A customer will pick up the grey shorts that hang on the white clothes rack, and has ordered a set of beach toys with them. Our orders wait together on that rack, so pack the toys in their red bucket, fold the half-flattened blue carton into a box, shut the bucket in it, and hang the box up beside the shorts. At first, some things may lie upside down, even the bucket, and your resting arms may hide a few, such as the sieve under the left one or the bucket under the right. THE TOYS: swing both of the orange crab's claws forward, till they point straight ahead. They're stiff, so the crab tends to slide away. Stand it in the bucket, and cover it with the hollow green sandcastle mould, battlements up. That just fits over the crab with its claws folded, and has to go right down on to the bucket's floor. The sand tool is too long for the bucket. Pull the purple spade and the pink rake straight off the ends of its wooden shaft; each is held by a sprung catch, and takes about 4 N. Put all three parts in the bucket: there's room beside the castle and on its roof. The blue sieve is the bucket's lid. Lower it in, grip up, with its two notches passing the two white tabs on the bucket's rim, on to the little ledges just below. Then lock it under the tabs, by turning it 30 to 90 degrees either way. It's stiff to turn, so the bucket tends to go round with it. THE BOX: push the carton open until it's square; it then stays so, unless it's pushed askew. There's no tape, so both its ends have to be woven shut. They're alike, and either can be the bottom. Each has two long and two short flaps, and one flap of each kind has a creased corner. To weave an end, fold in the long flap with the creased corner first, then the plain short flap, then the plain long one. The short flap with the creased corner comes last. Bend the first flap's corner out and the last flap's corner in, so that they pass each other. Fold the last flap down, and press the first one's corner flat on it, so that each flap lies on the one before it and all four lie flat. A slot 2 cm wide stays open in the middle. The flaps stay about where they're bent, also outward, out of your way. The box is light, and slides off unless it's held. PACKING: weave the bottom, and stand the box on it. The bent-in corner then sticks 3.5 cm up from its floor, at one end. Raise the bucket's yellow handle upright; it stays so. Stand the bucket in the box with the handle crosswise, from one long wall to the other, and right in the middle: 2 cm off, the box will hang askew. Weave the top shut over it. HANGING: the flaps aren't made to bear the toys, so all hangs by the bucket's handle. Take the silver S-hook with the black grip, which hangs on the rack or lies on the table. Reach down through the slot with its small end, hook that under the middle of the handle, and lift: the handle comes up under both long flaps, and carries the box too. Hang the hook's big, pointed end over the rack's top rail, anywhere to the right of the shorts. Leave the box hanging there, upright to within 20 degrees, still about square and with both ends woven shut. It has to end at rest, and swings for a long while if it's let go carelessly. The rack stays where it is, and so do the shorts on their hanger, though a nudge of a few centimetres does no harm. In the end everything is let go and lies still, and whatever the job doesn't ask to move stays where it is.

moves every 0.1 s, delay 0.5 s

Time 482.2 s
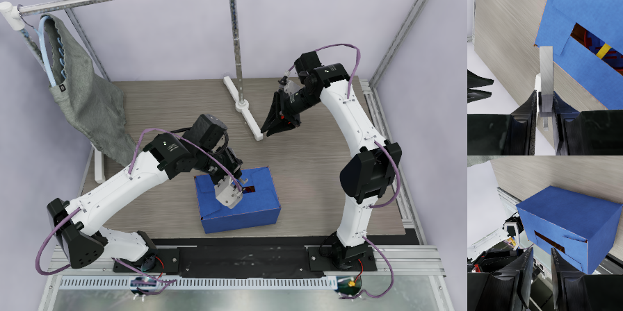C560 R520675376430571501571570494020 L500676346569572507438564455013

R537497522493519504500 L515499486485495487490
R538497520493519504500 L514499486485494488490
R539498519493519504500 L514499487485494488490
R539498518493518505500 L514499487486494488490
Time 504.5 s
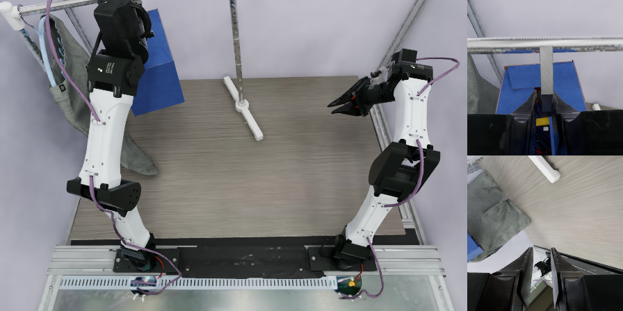C560 R572674396440570539551571451020 L433604413473502596596499527013

L500506503
L500506503
L500506503
L500506503
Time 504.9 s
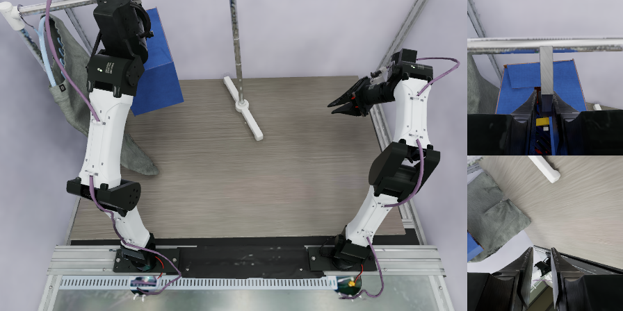C560 R572674396440570539551571451020 L433604413473502596596499527013

L500504502
L500502501
hold
hold
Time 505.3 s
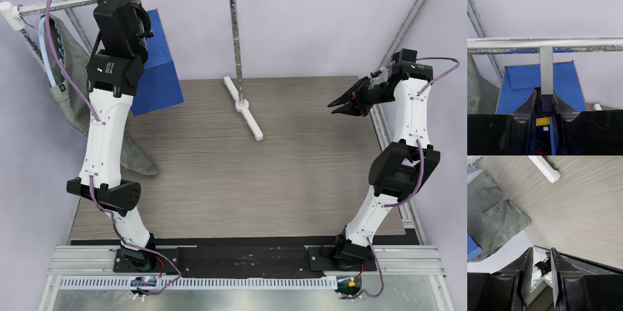C560 R572674396440570539551571451020 L433605413473503596596500527013

hold
L500498499
L500498500
L500498500
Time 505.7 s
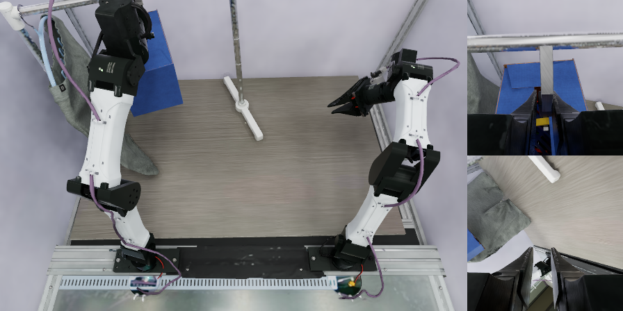C560 R572674396440570539551571451020 L433606413474504596596501526013

L500498499
L499498499
L499498500
L500498499
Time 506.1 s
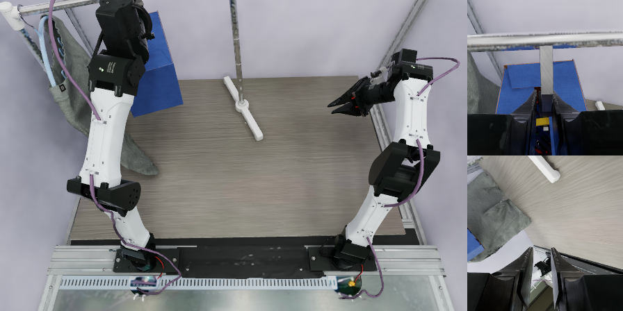C560 R572674396440570539551571451020 L433606414474504596596501526013

L500498499
L500498499
L500498499
L500497499
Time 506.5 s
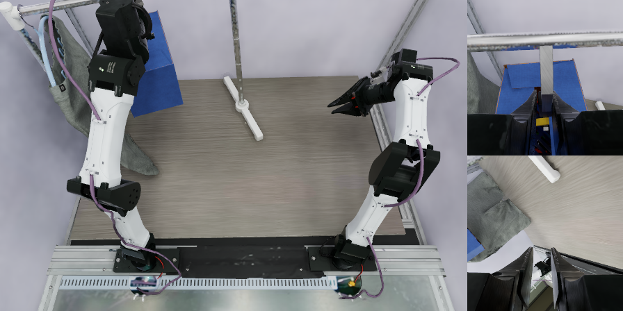C560 R572674396440570539551571451020 L433606414474504596596501526013

L500497499
L500497499
L500497499
L500497499
L500497499
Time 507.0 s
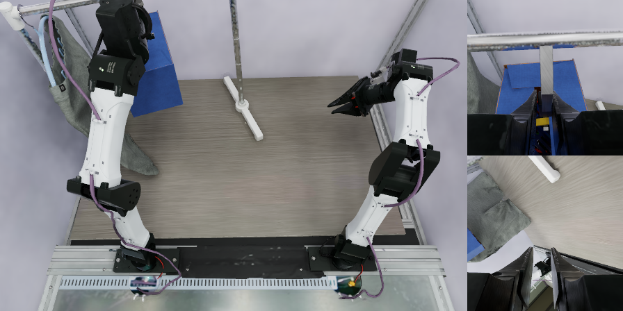C560 R572674396440570539551571451020 L433607414474504596596501526013

L500497499
L500497499
L500497499
L499497500
L499498502
L499496505502500501490
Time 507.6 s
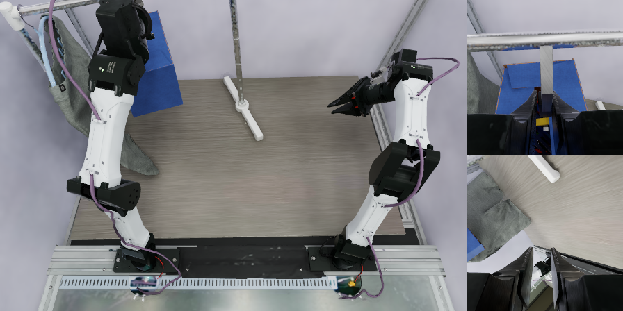C560 R572674396440570539551571451020 L433607414474504596596501526013

L498494508503500501490
L497494512504500502490
L497494514504500502490
L496493515505500503490
L496493517506501503490
L495491519508500503490
L494490521509500502490
L494491523509500502490
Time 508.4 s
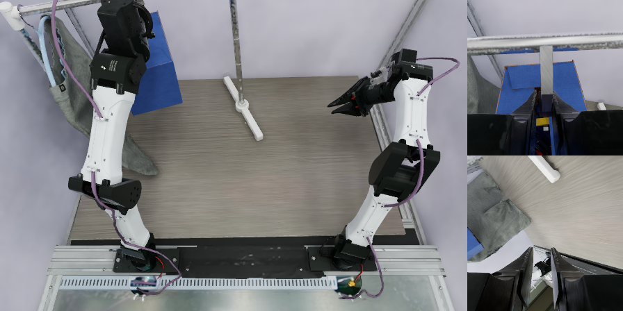C560 R572674396440570539551571451020 L433607416473504596596503527013

L495492524509501502490
L497500523505501499490
L498505519503502496490
L500514512498501495490
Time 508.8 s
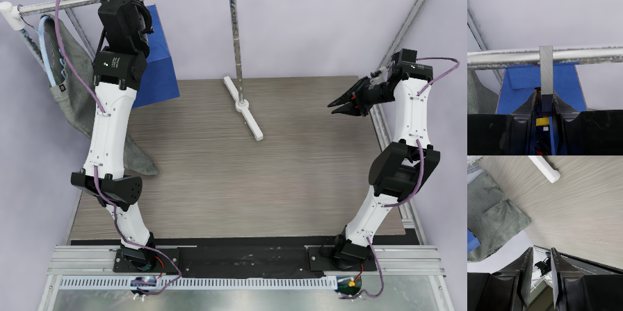C560 R572674396440570539551571451020 L431606421473498596596504527013

L500517505495501494490
L501511499496500495490
L501509495495500495490
L500508493495500496490
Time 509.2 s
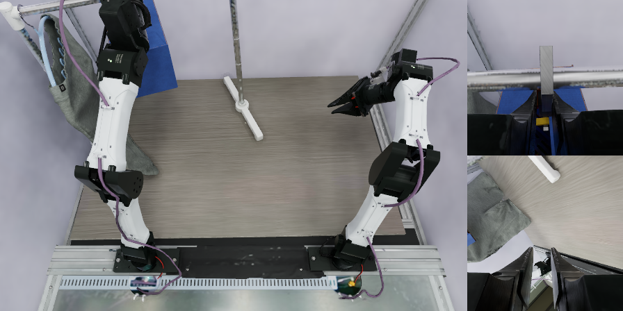C560 R572674396440570539551571451020 L429606428472492596596503529013

L500509493495500496490
L500510494495500497490
L500510494495500498490
L500510494494500499490
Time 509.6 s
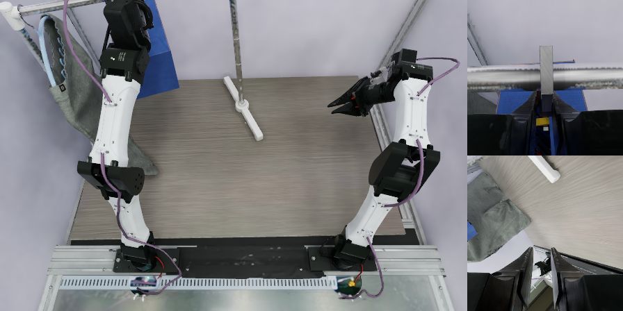C560 R572674396440570539551571451020 L428610430471496596596501529013

L500514495493500500490
L500516495491500500490
L500516495491500500490
L500519495490500500490
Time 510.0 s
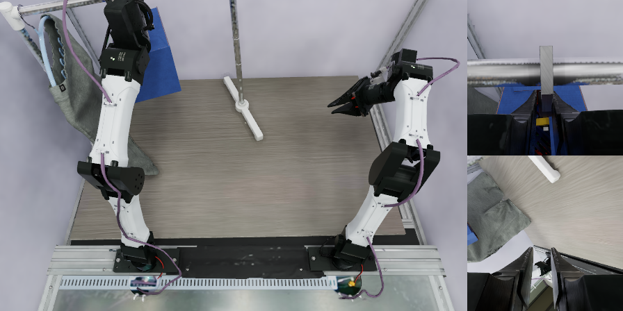C560 R572674396440570539551571451020 L429612430472499596596500528013

L500522497490500500490
L500519498492500500490
L500515498493500500490
L501512499495500500490
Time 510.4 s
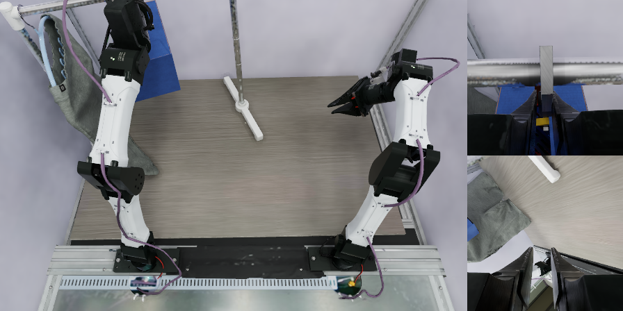C560 R572674396440570539551571451020 L429612430472499596596500528013

L501512499495500500490
L501512499495500500490
L501512499495500500490
L501512499495500499490
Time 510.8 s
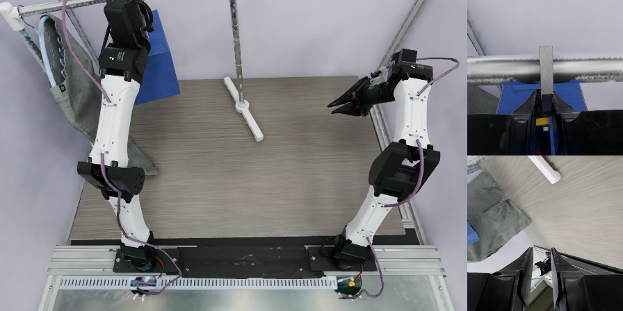C560 R572674396440570539551571451020 L428613430472502596596502528013

L501512499495500500490
L500512499495500500490
L500512499495500500490
L501512499495500500490
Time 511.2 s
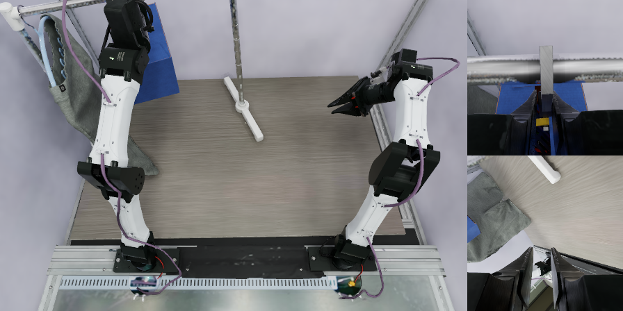C560 R572674396440570539551571451020 L428613430472502596596502528013

L501512499495500500490
L500512499495500500490
L501512499495500500490
L501512499495500500490
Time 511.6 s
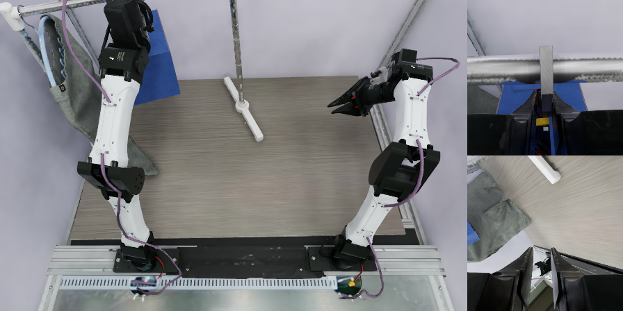C560 R572674396440570539551571451020 L428613430472502596596502528013

L501512499495500500490
L500512499495500500490
L501512499495500500490
L501512499495500500490
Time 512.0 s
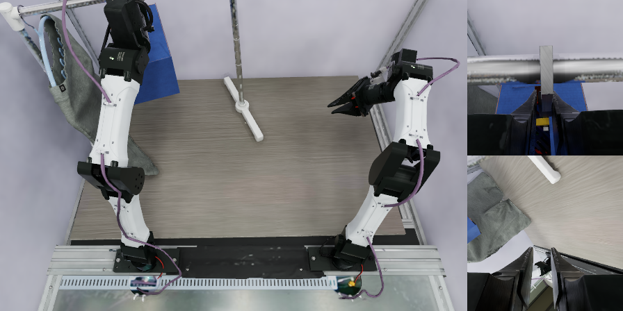C560 R572674396440570539551571451020 L428613430472502596596502528013

L500512499495500500490
L500512499495500500490
L501511499495500500490
L501512499495500500490
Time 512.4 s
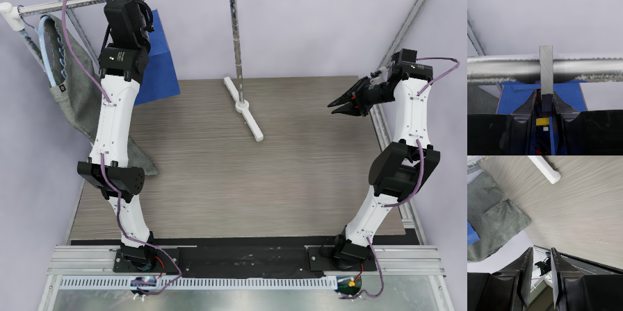C560 R572674396440570539551571451020 L428613430472502596596502528013

L500511499495500500490
L500511499495500500490
L501512499495500500490
L500511499495500500490
